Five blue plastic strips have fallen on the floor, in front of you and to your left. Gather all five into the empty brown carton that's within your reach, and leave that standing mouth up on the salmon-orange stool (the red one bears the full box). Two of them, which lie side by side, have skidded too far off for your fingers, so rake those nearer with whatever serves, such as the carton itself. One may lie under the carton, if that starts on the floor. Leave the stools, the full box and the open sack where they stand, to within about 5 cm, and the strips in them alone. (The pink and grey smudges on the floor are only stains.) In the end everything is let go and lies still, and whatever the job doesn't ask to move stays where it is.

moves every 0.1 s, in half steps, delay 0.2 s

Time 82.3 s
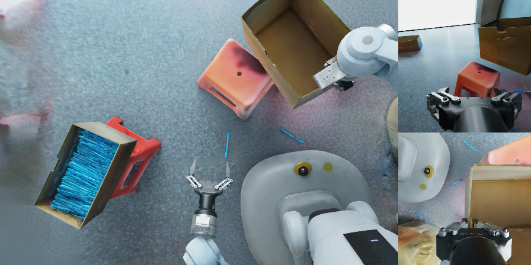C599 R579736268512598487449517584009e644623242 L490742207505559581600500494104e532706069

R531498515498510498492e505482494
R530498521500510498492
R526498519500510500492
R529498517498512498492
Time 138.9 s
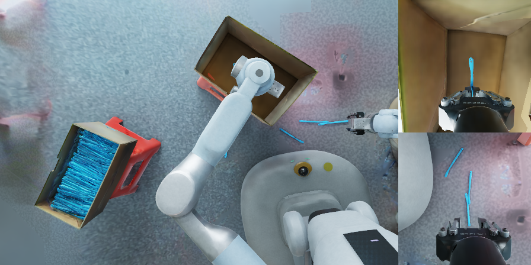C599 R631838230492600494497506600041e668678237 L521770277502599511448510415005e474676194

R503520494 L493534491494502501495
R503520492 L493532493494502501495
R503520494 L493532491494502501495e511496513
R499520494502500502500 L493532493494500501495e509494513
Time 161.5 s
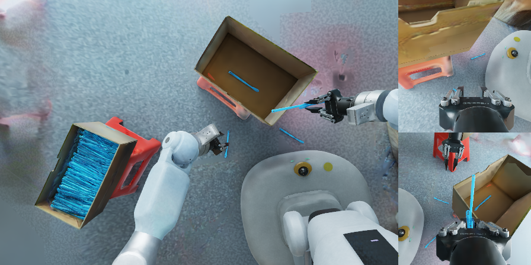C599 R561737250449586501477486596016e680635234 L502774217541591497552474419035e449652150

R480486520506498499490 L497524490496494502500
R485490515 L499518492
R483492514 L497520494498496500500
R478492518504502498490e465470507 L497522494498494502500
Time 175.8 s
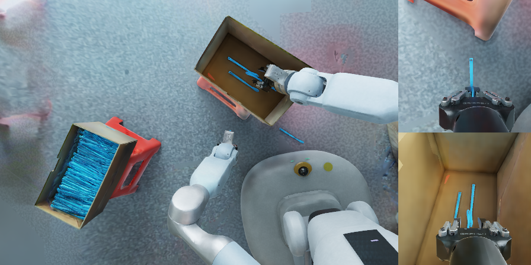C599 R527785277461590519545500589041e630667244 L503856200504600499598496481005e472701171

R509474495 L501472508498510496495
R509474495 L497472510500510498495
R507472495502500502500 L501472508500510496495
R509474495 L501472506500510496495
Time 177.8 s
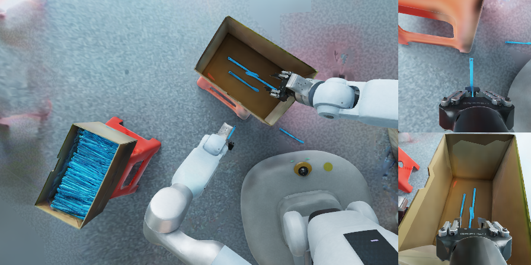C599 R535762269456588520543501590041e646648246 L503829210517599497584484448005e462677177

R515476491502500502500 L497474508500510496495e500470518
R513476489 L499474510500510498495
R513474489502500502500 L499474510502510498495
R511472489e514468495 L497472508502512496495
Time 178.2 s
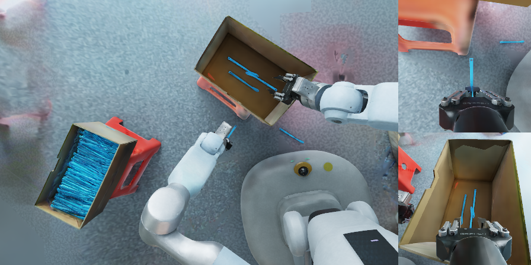C599 R538757267455587521543500590041e648643245 L502824213519598497579483442005e461671179

R513474489502498502500e513466493 L495472508500510496495
R515474489 L497474508500510496495
R515476487502498502500 L497474508502510496495
R513474487 L497472508502510496495
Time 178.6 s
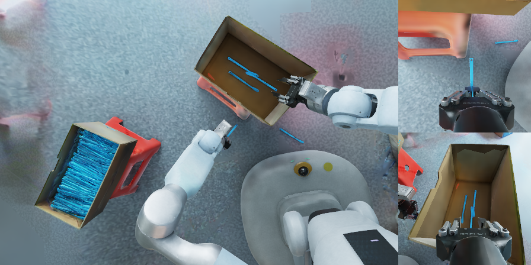C599 R540752264454586522542500591041e652638244 L502818215522598496574481435005e460667179

R509484493 L498482504500506498495e503478512
R509486493 L497484506502506500495e503478512
R513484491500500502500e509472493 L498478504502510500495
R515480489e513470491 L499472506502510496495
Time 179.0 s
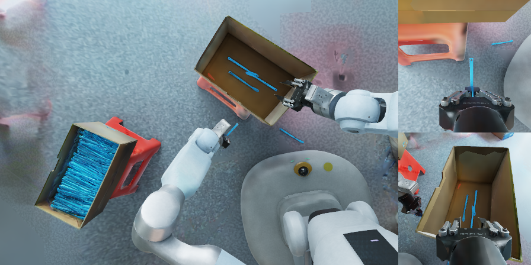C599 R542749262453585522542500591041e655635243 L501814216523597496570481431005e460663179

R517482490502498502500 L497472508502510496495
R517482488 L495472506502508498495
R517484488 L497472506502508498495
R515482487502500500500 L497472506500510496495
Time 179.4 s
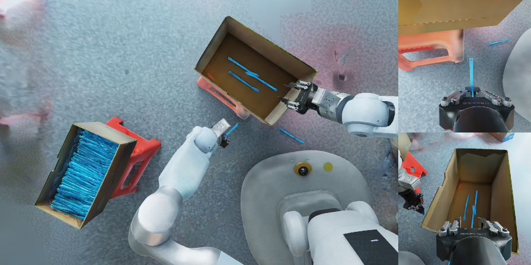C599 R545746260451585522541500591041e658632242 L501809217524597496565481427005e459659179

R515482487502500502500 L497472508500510496495
R509486491 L495482508
R513492493e509484493 L496482504502504500495
R517494490502498500500e511484493 L498478500502508498495
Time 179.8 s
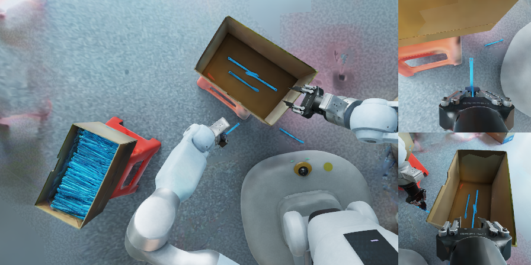C599 R548743258450584522541500591041e662630241 L501804219526596495560480423005e459655178

R521494486 L498472504502510498495
R520494484 L497472506502508498495
R519494486 L499472506502508498495
R519494488500498500500 L498472504502508498495
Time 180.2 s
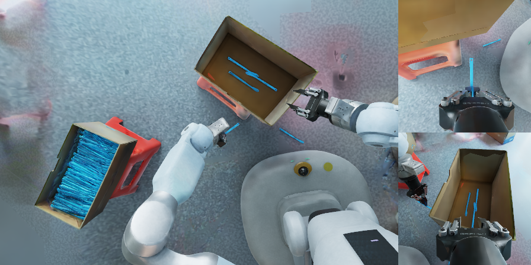C599 R551742255450584522540500592041e665628239 L500798220527596495555481419005e458652177

R521492488 L497472506502508498495
R521492486 L497472506502508498495
R515496489500498500500 L498480504502506498495
R515504491 L498480502502506498495
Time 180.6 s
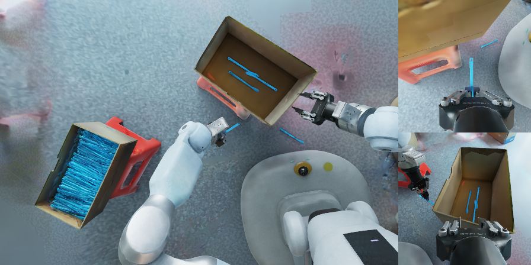C599 R555741252449584521539500592041e668627238 L500792222528596495550481415005e457648175

R517510492 L498476502502508500495
R519512488498498498500 L499472506502508500495
R519514488 L500472504502508498495
R519512490 L498472504502508498495
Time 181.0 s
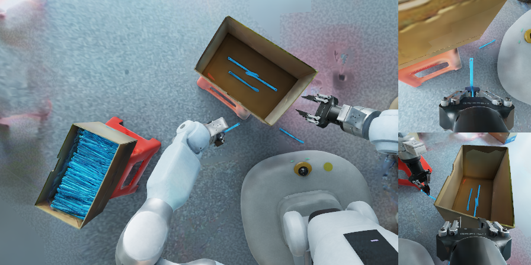C599 R558742250449584521538500593041e671627237 L499787223528596495545482413005e456645173

R519512488498498498500 L498472504502508498495
R521514488 L499472506502508498495e494494481
R521514488 L497472506502508500495e492496479
R513510491 L501482506
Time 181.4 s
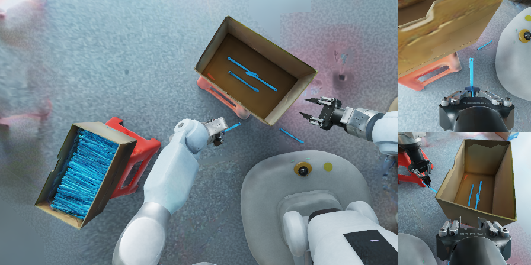C599 R562745249450585519536500593041e673628236 L499782224529595495540483410005e456643171

R511512493 L501480506502504498495
R513516493498498498500 L500476504502506498495
R517520492 L499472508504508500495
R516518496 L499472506502508500495
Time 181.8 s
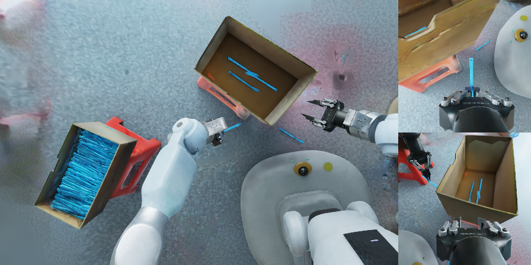C599 R564747247451585518536501593041e674629236 L498777225530595496536484408005e455641169

R517520494498500498500 L499472506502508498495
R515520489 L497472508504508500495
R515520491498498498500e510518499 L499472506504508500495
R515520491e512518499 L502472504502508500495
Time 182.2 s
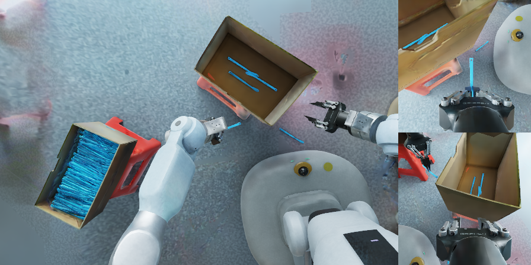C599 R567751246451586517535501594041e675630236 L498772227530595496531486406005e455639167

R509512495 L500484502
R508514497498500498500 L500484504502506500495
R511518495 L502478504502508500495e497498488
R513522493498500496500 L501472510504508500495e495498487
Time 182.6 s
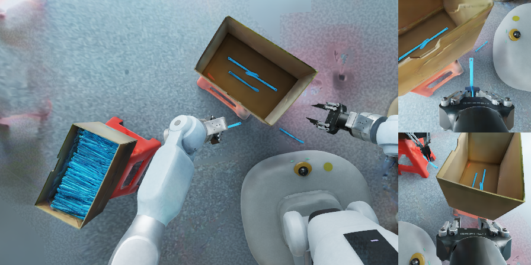C599 R569754244452586516534501594041e676633236 L498767228529596496526488404005e454637166

R513522493 L503472512504508500495
R513522495498500498500 L503470510504510500495
R513524495498500498500 L503470510504510500495
R513522495498498498500 L503472510504510500495
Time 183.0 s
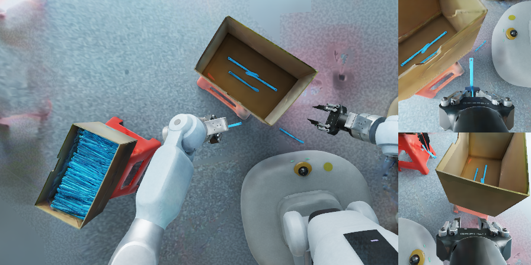C599 R571758243454587515534502594041e676635236 L498762230529596496522490403005e454636164

R513522495498498496500e506518501 L503472512504510500495
R508514497e506516499 L503482508502506500495
R506514497 L505482511504506502495
R508520497498500498500 L505478511504508502495
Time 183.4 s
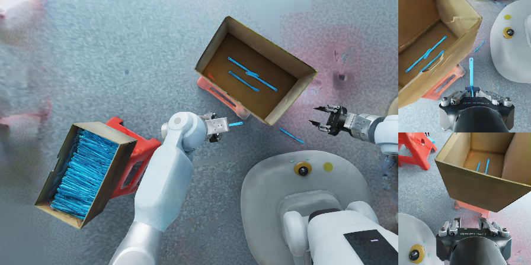C599 R573763241456589513533502595041e676637237 L499756232528596497515492401005e454633163

R513526495 L507474515504510502495
R513526493498500496500 L506474517504512502495
R513526491 L507474515506512503495e500500498
R511526493498498498500 L504474516506510503495e498502496
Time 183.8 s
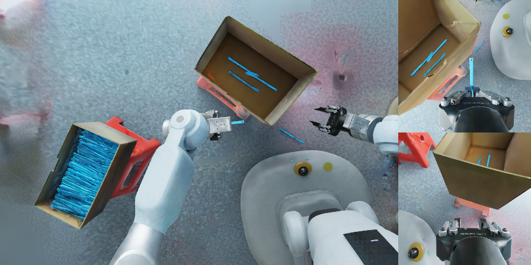C599 R575767240457589512532503595041e675640237 L500752234526596497509495401005e455631164

R513526493498498496500 L509476513504510502495
R506516497 L505484509502506502495
R507516495e504518500 L507486513504506502495
R509524493498500498500e506524501 L507486515504510504495
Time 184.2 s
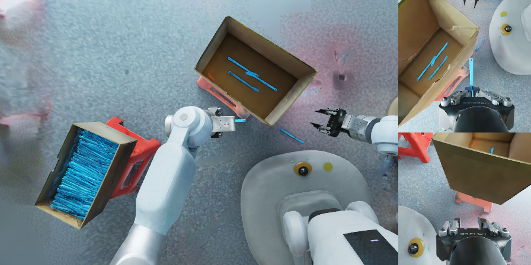C599 R577772239458590511531503595041e675643238 L500747237524597499503498400005e455630164

R511528491 L510482517504512504495
R509526493498500496500 L510480517504510502495
R509526491 L508482519504510504495
R509526491500498496500 L506482519506510505495
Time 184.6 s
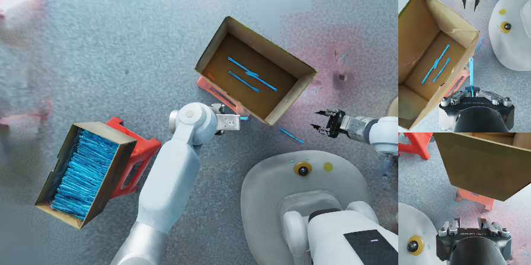C599 R578777237460591510531504595041e674646238 L502744240522598499496500400005e457628166

R509526491 L506482519506510505495
R507526491498500496500 L508486517504510504495
R507528491 L512488519504512504495
R507528493e500528500 L510490521504510504495
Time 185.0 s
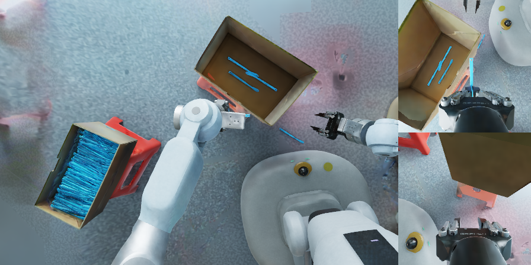C599 R580782235462592509530504595041e673649239 L504741244519598501489503401005e458626169

R507528491500500496500e502530498 L510490523504510504495
R507528491 L510490523503510506495e506502517
R503526490498498498500 L508490521503510506495e507502515
R503524492 L510492519504510504495
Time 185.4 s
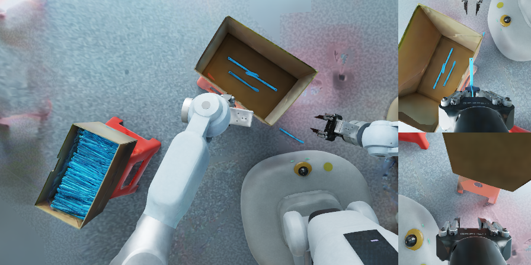C599 R581788232464593508530503595041e671654240 L506739248515599502481505402005e460625172

R503526492500500496500 L510494519504510504495
R503528490 L510498521504510504495
R503528488 L512500523503510506495
R505528492500500496500 L512502523501508506495
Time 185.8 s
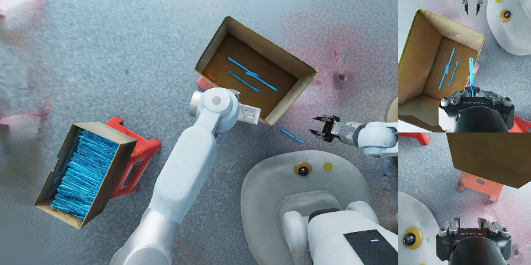C599 R581793230465594507529503596041e669658240 L508738252512599504474507404005e462624176

R503528490 L512500523501510506495
R503528490e498530496 L510500523503510506495
R505526492500500498500e503530494 L510500521504508504495
R505526494 L510508521502508504495
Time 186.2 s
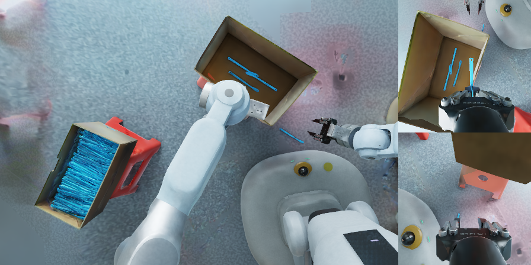C599 R581799228467594507529503596041e667662241 L510738256508600505467507406005e466623181

R500524496500500496500 L510514523502510504495
R499524494 L512516523502510504495
R501524494 L512516523501508506495
R502524496 L512518523501508506495e515516530
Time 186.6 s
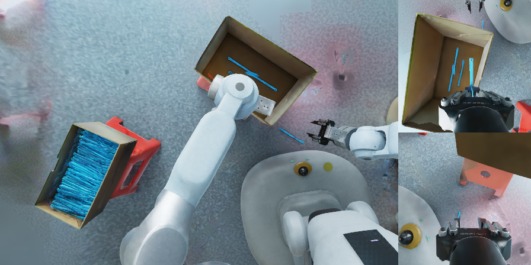C599 R582804226469595507529502596041e666667240 L513740260506600505461507408005e469624186

R503524494500500498500 L512518523500508504495e514518527
R501524494 L512518521500508504495
R501524494500500496500e499526494 L510516523502510504495
R502524496e501526492 L508520517500506502495
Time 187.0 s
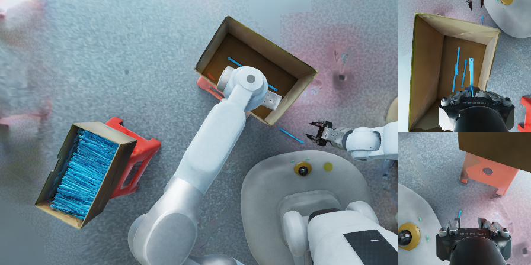C599 R582809225469595507529502596041e664671240 L515743265502600506455506411005e472626192

R500522496 L505526514500504502495
R500524496 L507528513500504502495
R499524494 L505528511498504502495
R500524496500500498500 L503528510
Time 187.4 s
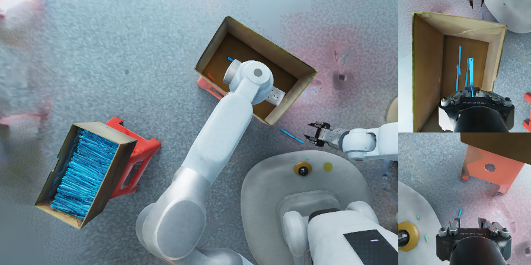C599 R582813224470595507529502596041e663675239 L517747268501600506451505413005e476628196

R502524496 L503530512498504502495
R502524496 L503530510
R503526494500500496500 L503530512500504502495e508526517
R502516496 L499520508e503522510
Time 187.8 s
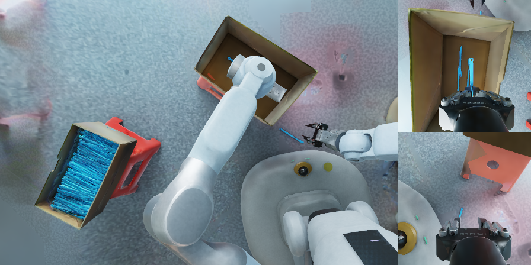C599 R582818222471595507528502596041e661679239 L518753270500600504449504414005e478631200

R500516498e503518492 L504520504
R502522498e503522490 L503524506498502502495
R505526494 L504532504
R500524496 L502532504
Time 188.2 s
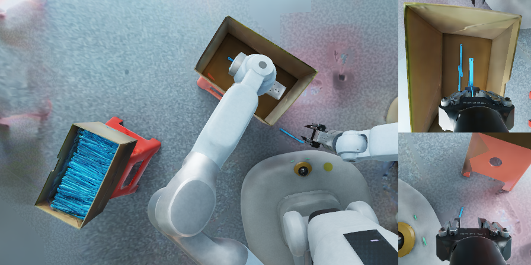C599 R582822221473596507528501596041e659683238 L519757272500600504447503415005e480635202

R499524494 L498532504498502500495
R501524494500500498500 L500532504
R503524494 L497532506
R502524496 L500532504
